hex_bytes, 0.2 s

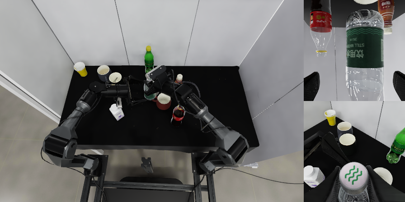R -25 635 444, -58 51 63, 74 2 67, 29. L -64 697 423, 90 38 21, -21 -5 98, 92. Camera 977, -2 88 47, 100 2 0

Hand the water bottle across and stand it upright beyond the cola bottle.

8008697A37D182F81BFFF8068227D778885D96110D
